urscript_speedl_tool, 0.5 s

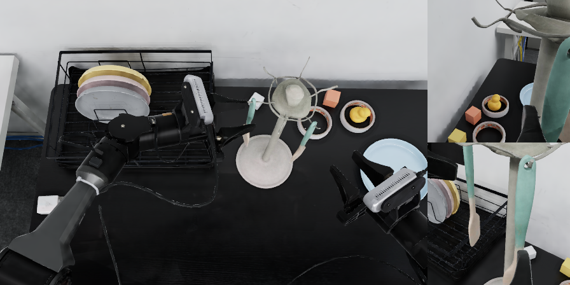R 231 685 188, -52 28 81, 84 -1 54, 42. L 53 694 284, 94 23 26, 27 -2 -96, 42. Camera 1052, 0 95 32, 100 0 0

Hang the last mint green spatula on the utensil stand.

speedl(in_tool([0.000, 0.000, 0.000, 0.00, 0.00, 0.00]), a=5) # right
rq_move(148) # right
speedl(in_tool([-0.013, 0.002, -0.107, 0.14, -0.06, -0.12]), a=5) # left
rq_move(146) # left
